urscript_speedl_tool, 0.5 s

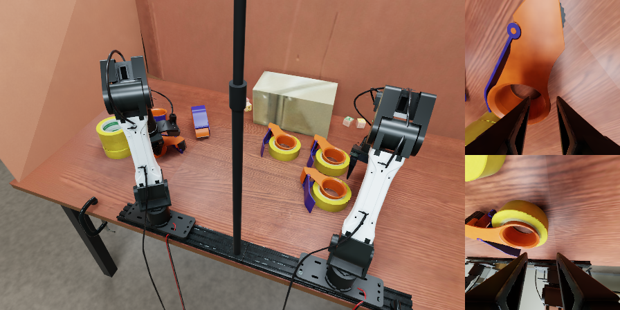R 368 633 596, -31 89 -33, 85 10 -52, 41. L -278 685 798, 4 99 15, 41 12 -90, 38. Camera 733, 0 67 74, 100 0 0

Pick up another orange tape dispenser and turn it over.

speedl(in_tool([-0.001, -0.004, 0.001, 0.02, 0.01, 0.04]), a=5) # right
rq_move(148) # right
speedl(in_tool([-0.007, -0.004, 0.013, 0.01, 0.01, 0.00]), a=5) # left
rq_move(255) # left
